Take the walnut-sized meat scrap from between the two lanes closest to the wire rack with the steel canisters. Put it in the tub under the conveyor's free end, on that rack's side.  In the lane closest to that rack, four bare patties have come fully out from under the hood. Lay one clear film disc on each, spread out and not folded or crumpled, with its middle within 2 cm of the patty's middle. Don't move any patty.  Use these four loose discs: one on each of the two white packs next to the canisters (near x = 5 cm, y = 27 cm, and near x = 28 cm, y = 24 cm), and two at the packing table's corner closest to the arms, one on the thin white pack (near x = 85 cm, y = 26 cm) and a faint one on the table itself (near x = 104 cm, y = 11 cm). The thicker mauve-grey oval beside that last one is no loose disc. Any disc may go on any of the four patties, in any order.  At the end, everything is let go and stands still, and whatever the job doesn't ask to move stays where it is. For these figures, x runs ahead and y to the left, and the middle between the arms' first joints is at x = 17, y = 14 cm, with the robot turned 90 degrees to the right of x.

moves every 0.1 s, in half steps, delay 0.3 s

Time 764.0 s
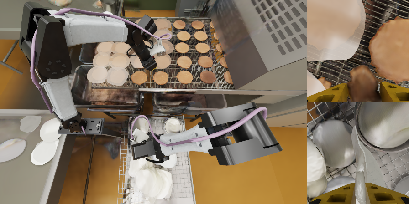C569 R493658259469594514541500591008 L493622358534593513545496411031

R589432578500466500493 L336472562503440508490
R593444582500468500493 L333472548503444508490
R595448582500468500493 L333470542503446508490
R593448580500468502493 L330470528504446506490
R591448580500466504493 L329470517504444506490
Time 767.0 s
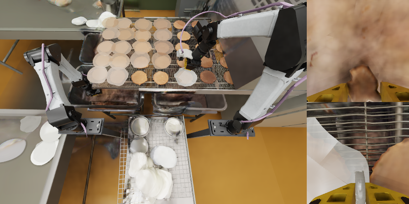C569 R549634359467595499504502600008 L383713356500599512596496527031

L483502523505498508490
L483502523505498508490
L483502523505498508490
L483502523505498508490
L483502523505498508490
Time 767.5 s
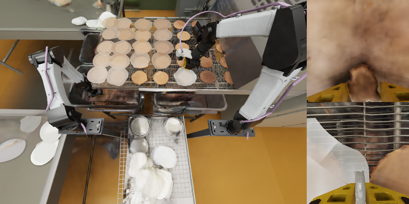C569 R548634360465594498503503600008 L383716356500599512596497527031

L483502523505498508490
L483502523505498508490
L483502523505498508490
L483502523505498508490
L483502523505498508490
R500500500500500498521 L483502523505498508518
R500498500500500498521 L483502523505498508518
R500496500500500500515 L483498523505498508515
R500494500 L487490511503498508500
R500464496 L492460507502498506500
R500434496 L496432506
R494404470504492498500 L498384508
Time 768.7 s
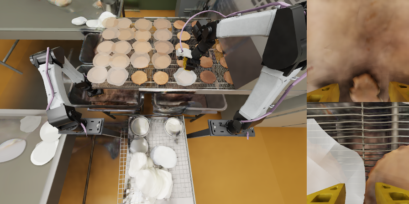C569 R548634360465594499503502600028 L382717358499599514596498527047

R485380445510484501500 L492342526506498506500
R476400404514472501500 L490316537509498509493
R466436374516462499500 L492312534509500509493
R470490338508456495500 L495316520508498506493
R479520328503458490500 L497322514506498506500
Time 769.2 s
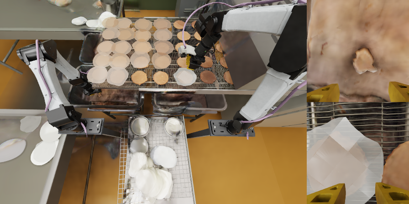C569 R549622353467594493500508600028 L382702356498599511596499528046

R482532337505460490500 L482326507506486506495
R482534343509462491500 L464328504506474506500
R483546349508466493500 L428354494504452506500
R487556353507472490500 L388376493505430508500
R491570361505480490500 L365410488507416510500
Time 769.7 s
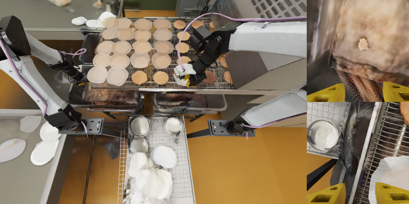C569 R541620322471595487471504596028 L381667358497599510595500531036

R490576367505484490500 L365434478505412508500
R492584377503488490500 L370454462504410506500
R493590385503492490500 L373468454504410506500
R499602392503494488500 L380484438500410502500
R507612392503496484500 L386496425498410500500
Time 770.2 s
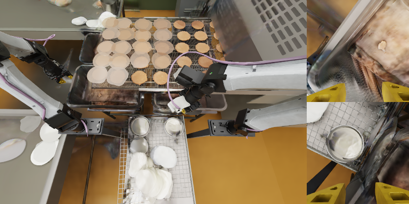C569 R534633293476596484448501585028 L359650353493600505571501571035

R508612396503496484500 L391498417498410498500
R506608400505496486500 L393494413498410500500
R506606404505496486500 L398492405500410500500
R506606406507496488500 L402492400500410500500
R500602410507496490500 L411494390500408498500
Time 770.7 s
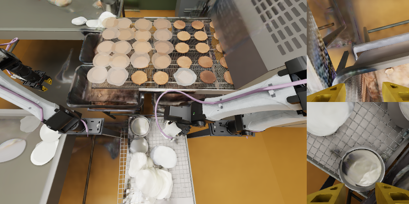C569 R527653269479596482437501578028 L335649338493600500518501598035

R482592409506496496500 L415494387502410498500
R479574425506498498500 L423494381504410498500
R484560439506498498500 L429494379504410498500
R492534467506502500500 L441494378506412498500
R495514486506504502500 L449496379506414498500
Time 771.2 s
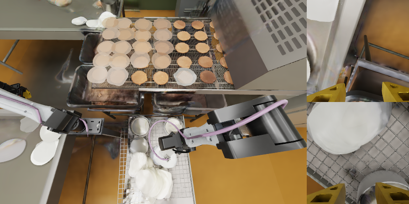C569 R525677247488598482429504571028 L313649312497600496453502588035

R500502498506504502500 L464494400506428498500
R498500500506502504500 L471494420506440500500
R500500500506502502500 L486494461504464500500
L495494490502482500500
L500494504502492498500
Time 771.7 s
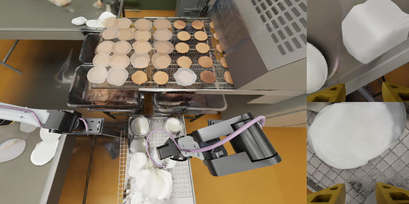C569 R524681243488598483430504571028 L303650288499600497417501555035

L500492506
L500492506
L500492506
L500494504
L498494504
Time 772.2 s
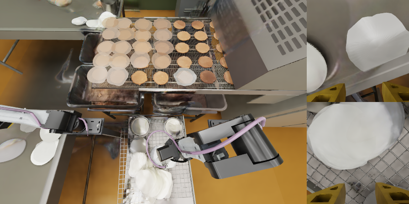C569 R524681243487598485430502572028 L302650285500600499411501545035

L498496504
L498496504
hold
hold
hold
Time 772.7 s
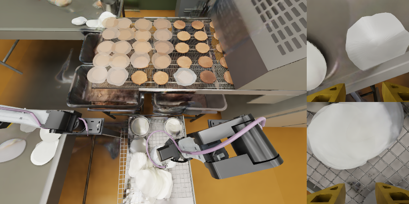C569 R524681243487598485430502572028 L302649285500600499410501544035

R490524499 L510528501
R476550501 L520558499
R458586499500502500500 L540600498500498496500
R444604501500504502500 L564634498501498488500
R450602501 L564638498501498486500
R464592504 L556626499501498486500
R477568509 L538590500501500490500
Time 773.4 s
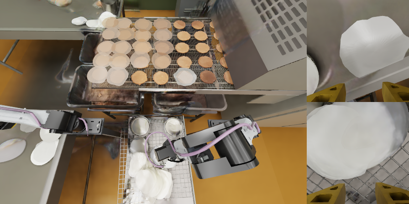C569 R520691242488598485430502572028 L301657285495600500410496544035

R481550509 L528566500500500492500
R485528509 L524542499
R483514509 L520526499
R485506509 L516516499
R487504509 L514512499
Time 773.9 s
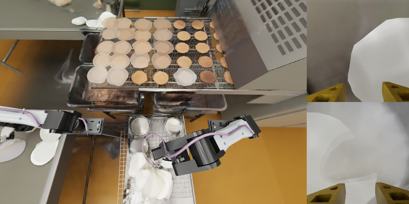C569 R517707241488598485430502572028 L307676285500600500410500543035

R487506509 L514512499
R489506509 L514512499
R491504509 L516512499
R496504506 L516510499
R498502504 L512508499
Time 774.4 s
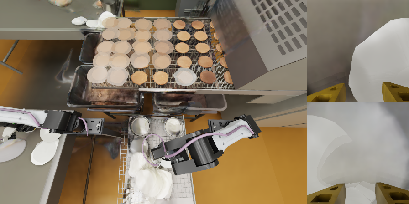C569 R516707241487598485431502572028 L307677285500600500410500543035

L506504500
hold
hold
hold
hold
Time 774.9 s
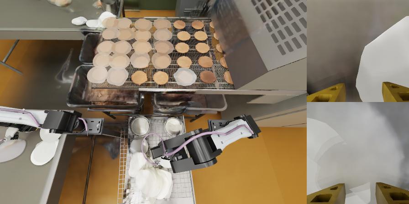C569 R515708242487598485431502573028 L309679285502600500410502543035

R500500500500500500472 L500500500500500500466
R500500500500502498472 L500500500500500500466
R506502498498500498490 L500500500500500500488
R510502495498498498492 L500500500500500500493
R510502495498498496492 L500500500500500500493
R510502495498500496492 L500500500500500500493
R508486495 L500486500
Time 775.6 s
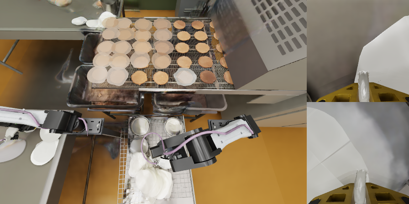C569 R513708243485598486432500573009 L309679285502600500410502543009

R508472497 L500470500
R504456496 L500456500
R502444496 L494440502
R485446491498500506492 L484440501500500508493
R471454488495500510492 L474444502501500512493
R475464488495500510492 L476454503501500510493
